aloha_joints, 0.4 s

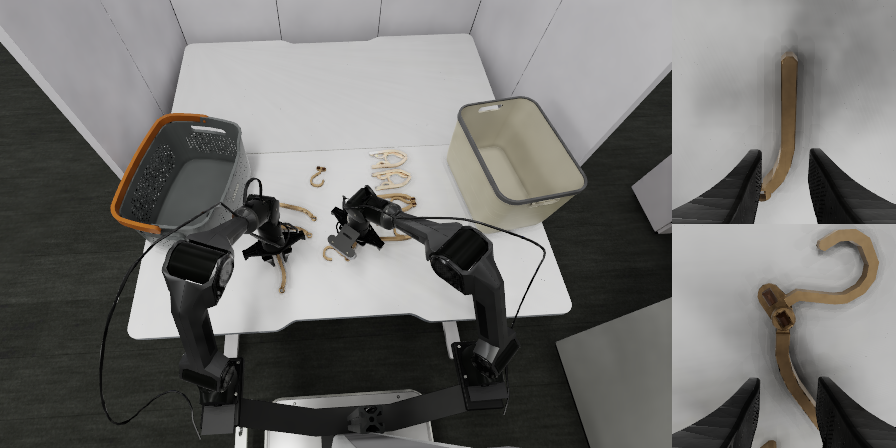R joints 40 122 -88 -6 56 -92, 342 -38 64, 12 1 -99, 68 73 9, 33. L joints -20 111 -67 -6 58 -37, 295 177 55, -15 -3 -99, 31 -95 -2, 28. Camera -117 46 993, 48 -3 -88, -6 -100 0
[-0.352, 1.934, -1.175, -0.110, 1.010, -0.651, 0.28, 0.692, 2.135, -1.537, -0.109, 0.972, -1.608, 0.33]

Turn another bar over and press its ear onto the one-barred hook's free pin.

[-0.352, 1.934, -1.176, -0.111, 1.010, -0.651, 0.28, 0.658, 2.092, -1.533, 0.033, 1.026, -1.371, 0.34]
